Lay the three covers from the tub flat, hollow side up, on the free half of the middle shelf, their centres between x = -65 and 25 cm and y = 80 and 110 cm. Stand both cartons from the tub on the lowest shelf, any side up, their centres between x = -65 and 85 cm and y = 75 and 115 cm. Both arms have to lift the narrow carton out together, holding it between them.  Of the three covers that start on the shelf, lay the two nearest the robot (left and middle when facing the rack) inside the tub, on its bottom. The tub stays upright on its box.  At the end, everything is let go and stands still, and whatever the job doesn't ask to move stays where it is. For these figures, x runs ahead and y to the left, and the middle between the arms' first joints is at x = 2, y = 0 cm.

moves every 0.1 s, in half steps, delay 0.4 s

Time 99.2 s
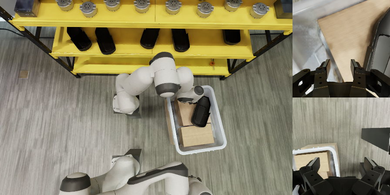C577 R552737187501600498400501498085e434652186 L589820312504600496597495477039e522667316

L580508459516502490500e522536426
L584508451517502490500
L584508447517502490500
L591508442519502491500
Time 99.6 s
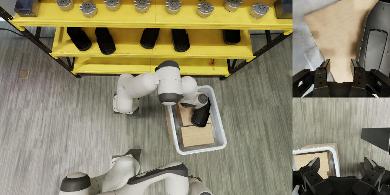C577 R552737187501600498400501498085e434652186 L597824304506600502596495474039e527672307

L581504455517502490500
L584504451517502490500
L586506447520504489500
L593506442524504489500
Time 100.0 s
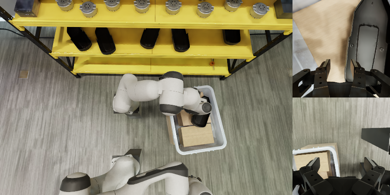C577 R552737187501600498400501498085e434652186 L605827296507599510595496470039e530677296

L582502451520502489500
L585502443520504487500
L587504441522504487500
L589502442524504487500
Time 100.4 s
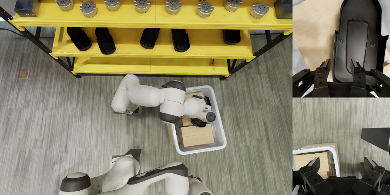C577 R552737187501600498400501498085e434652186 L613830288508598518595498468039e531684286

L584500447520504487500
L580498450518504486500e498568443
L572496460516502488500e495562451
L565492467514500488500
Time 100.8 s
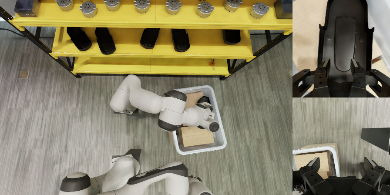C577 R552737187501600498400501498085e434652186 L620833280510596528594501465039e532692277

L557490466510498489500
L551488467506498489500
L547488470503498490500
L542486472501496490500
